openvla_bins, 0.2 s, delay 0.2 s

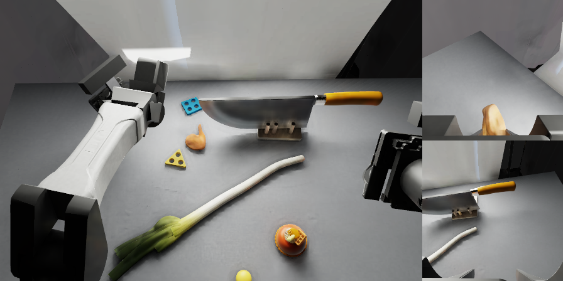R 274 61 529, 9 -32 94, 99 13 -5, 58. L -219 -45 777, -68 -13 72, 59 -68 43, 28. Camera 736, 0 -49 -87

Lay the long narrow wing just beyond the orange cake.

125 127 133 119 132 141 198 146 127 115 132 140 154 0
